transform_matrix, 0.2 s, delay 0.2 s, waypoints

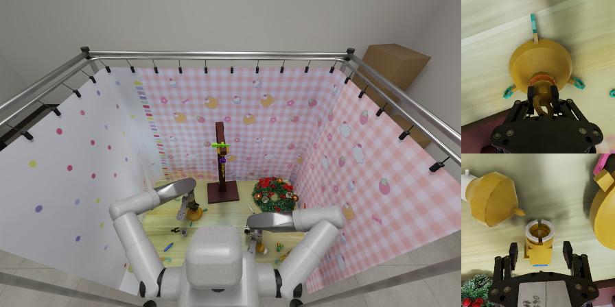R 288 -170 64, 19 -4 -98, 19 98 0, 61. L 434 202 84, 0 1 -100, 30 96 1, 21. Camera -113 -31 1173, 69 0 -72, 0 -100 1
right matrix: -0.964 0.187 0.188 0.288 0.183 0.982 -0.040 -0.170 -0.193 -0.004 -0.981 0.064; gripper: 0.061
left matrix: -0.955 0.296 0.003 0.434 0.296 0.955 0.005 0.202 -0.001 0.006 -1.000 0.084; gripper: 0.021

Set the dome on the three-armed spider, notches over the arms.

right matrix: -0.964 0.188 0.189 0.288 0.183 0.982 -0.042 -0.170 -0.193 -0.006 -0.981 0.064; gripper: 0.062
left matrix: -0.841 0.542 0.002 0.432 0.542 0.841 -0.005 0.200 -0.005 -0.003 -1.000 0.082; gripper: 0.010
